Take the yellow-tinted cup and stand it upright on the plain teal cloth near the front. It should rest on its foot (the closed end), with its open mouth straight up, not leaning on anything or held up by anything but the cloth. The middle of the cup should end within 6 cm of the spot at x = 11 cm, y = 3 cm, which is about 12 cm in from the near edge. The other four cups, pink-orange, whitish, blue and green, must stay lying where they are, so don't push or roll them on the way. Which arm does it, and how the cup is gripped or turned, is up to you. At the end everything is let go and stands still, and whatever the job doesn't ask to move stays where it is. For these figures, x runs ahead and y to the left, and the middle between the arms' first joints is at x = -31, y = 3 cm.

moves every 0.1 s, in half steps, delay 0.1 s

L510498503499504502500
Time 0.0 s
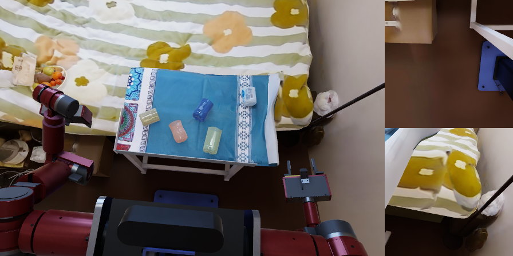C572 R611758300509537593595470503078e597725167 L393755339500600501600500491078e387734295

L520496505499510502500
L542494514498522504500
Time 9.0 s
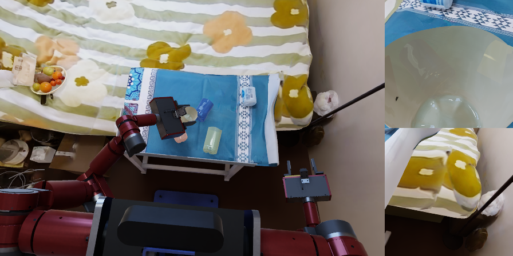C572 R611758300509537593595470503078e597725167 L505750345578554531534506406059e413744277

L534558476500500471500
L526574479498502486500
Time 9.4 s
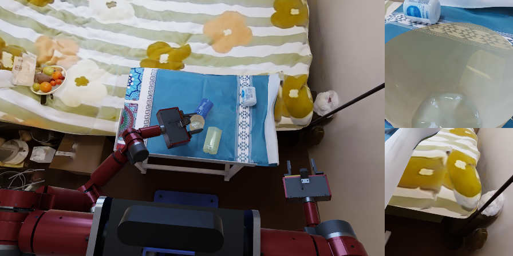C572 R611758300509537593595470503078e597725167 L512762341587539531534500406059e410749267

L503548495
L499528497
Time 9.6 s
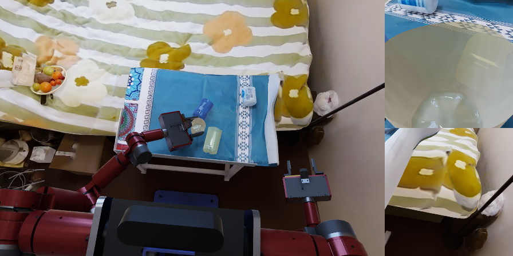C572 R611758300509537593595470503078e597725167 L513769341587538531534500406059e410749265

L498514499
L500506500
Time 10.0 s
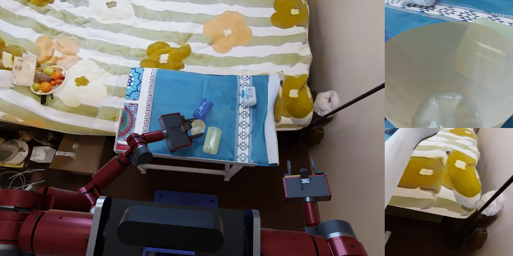C572 R611758300509537593595470503078e597725167 L513772340587539531534499406059e409750265

hold
L500502500
L500504500
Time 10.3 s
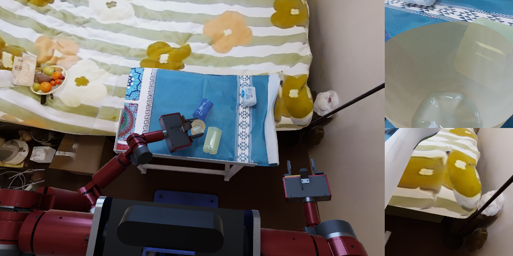C572 R611758300509537593595470503078e597725167 L513772340587539531534499406059e409750265

L500504500500500500519
L500502500500500500519
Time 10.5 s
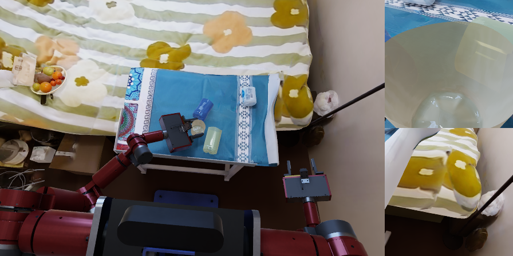C572 R611758300509537593595470503078e597725167 L513772340587539531534499406066e409750265

L500500500500500500506
hold
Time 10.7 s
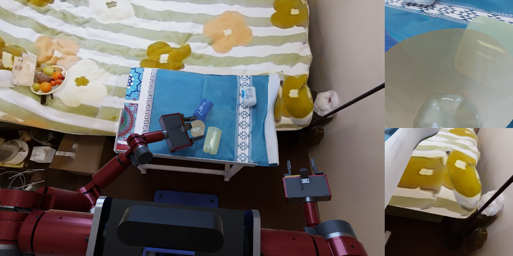C572 R611758300509537593595470503078e597725167 L513772340587539531534499406079e409750265

hold
hold
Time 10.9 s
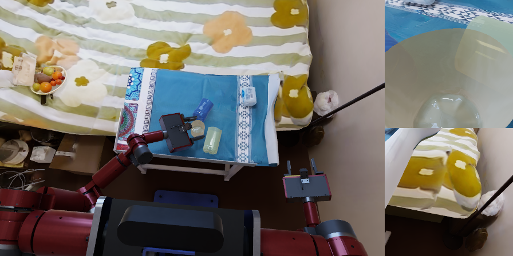C572 R611758300509537593595470503078e597725167 L513772340587539531534499406079e409750265

L492492498
L487486496503502499500
L474476490
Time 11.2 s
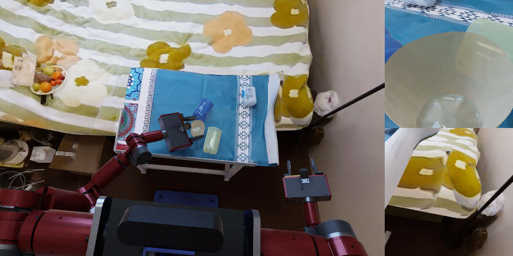C572 R611758300509537593595470503078e597725167 L512771340587538531534500406079e408750265

L460468485
L450460480
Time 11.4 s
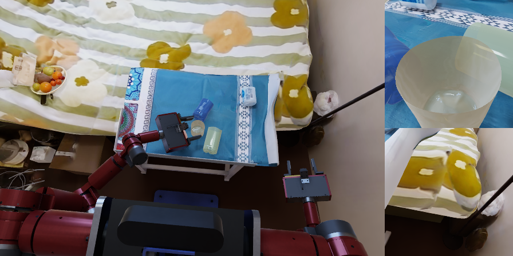C572 R611758300509537593595470503078e597725167 L509768339587538531533501406079e405751264

L442456479
L449462482
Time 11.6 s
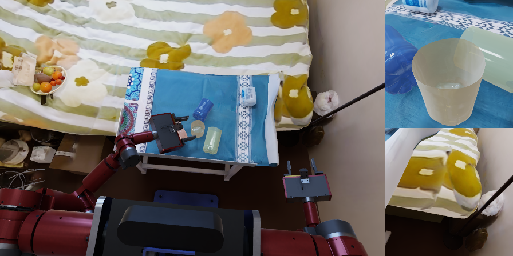C572 R611758300509537593595470503078e597725167 L503763337587538531533501406079e402752262

L459468485
L472478489
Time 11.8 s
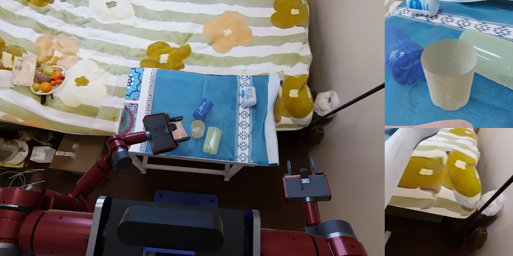C572 R611758300509537593595470503078e597725167 L498759335587538531533501406079e398752260

L483488494
L493494497
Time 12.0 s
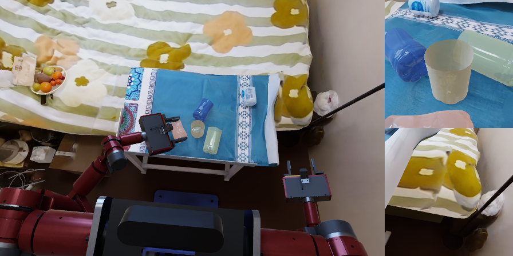C572 R611758300509537593595470503078e597725167 L495757334587538531533501406079e397753260

hold
hold
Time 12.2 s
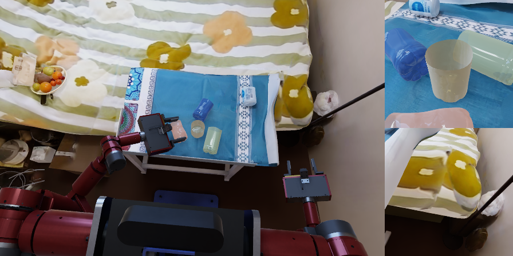C572 R611758300509537593595470503078e597725167 L495756334587538531533501406079e396753260

hold
hold
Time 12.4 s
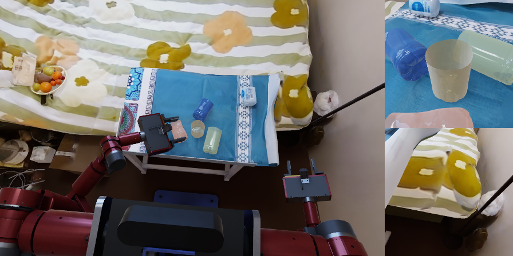C572 R611758300509537593595470503078e597725167 L494756334587538531533501406079e396753260

hold
hold
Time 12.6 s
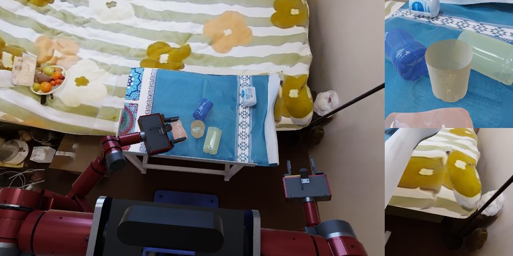C572 R611758300509537593595470503078e597725167 L495756334587538531533501406079e396753260

hold
hold
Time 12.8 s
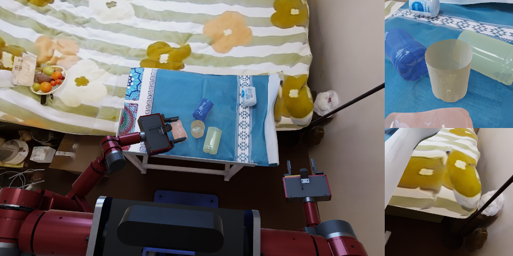C572 R611758300509537593595470503078e597725167 L495756334587538531533501406079e396753260

hold
hold
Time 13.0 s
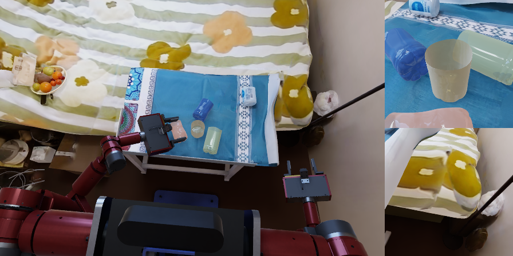C572 R611758300509537593595470503078e597725167 L495756334587538531533501406079e396753260

hold
hold
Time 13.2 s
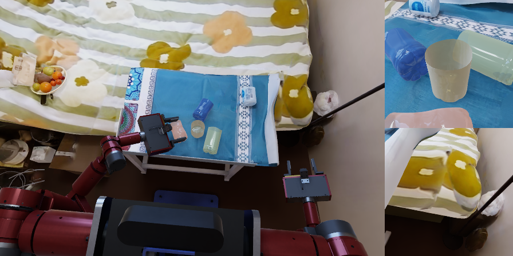C572 R611758300509537593595470503078e597725167 L495756334587538531533501406079e396753260

hold
hold
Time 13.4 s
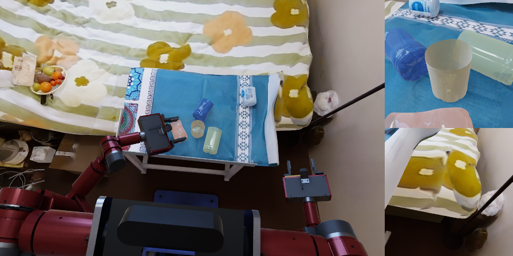C572 R611758300509537593595470503078e597725167 L495756334587538531533501406079e396753260

done
